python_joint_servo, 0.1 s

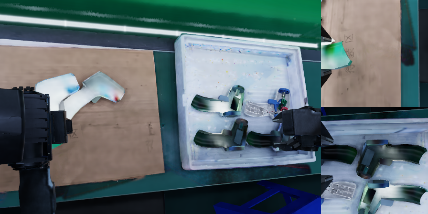R joints -26 -96 63 -155 -15 59 37, 206 -322 122, 3 5 -100, 100 -7 3, 49. L joints 113 105 69 -137 -53 -12 -56, 238 198 75, 14 -15 -98, -2 99 -15, 42. Camera 154 201 697, 18 -35 -92, -7 -94 34
right.servo_j([-0.458, -1.676, 1.095, -2.699, -0.268, 1.031, 0.641])
right.gripper.move(0.049)
left.servo_j([1.968, 1.825, 1.208, -2.387, -0.924, -0.210, -0.974])
left.gripper.move(0.042)

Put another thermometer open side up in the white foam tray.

right.servo_j([-0.465, -1.696, 1.098, -2.700, -0.290, 1.000, 0.616])
left.servo_j([1.955, 1.813, 1.218, -2.402, -0.914, -0.216, -0.982])
left.gripper.move(0.000)
